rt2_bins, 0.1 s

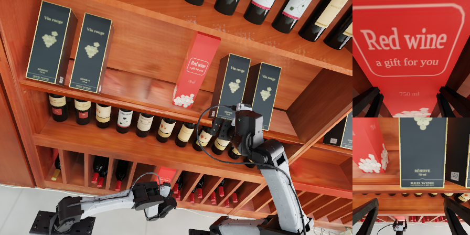R 268 -202 801, 90 1 -43, 1 -100 1, 97. L 343 -104 136, 98 -1 -22, -1 -100 -2, 78. Camera -303 130 1324, 71 -18 -68, 2 -96 27

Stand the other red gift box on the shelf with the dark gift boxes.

0 128 128 128 128 128 128 1 128 128 129 128 128 128 159
